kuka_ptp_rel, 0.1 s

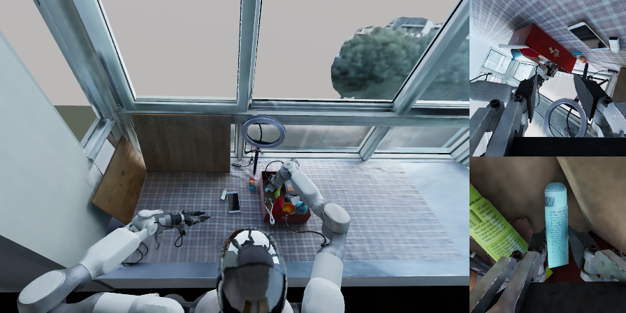R joints 21 62 -62 45 -18 32 -51, 723 -205 34, 29 21 -93, 54 77 34, 25. L joints -54 -5 105 -113 90 -14 -30, 435 163 191, 39 -81 -44, 73 56 -39, 42. Camera -58 46 1199, 66 -2 -75, 0 -100 3

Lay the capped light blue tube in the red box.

R: GRIP(0.0)
L: GRIP(41.9)
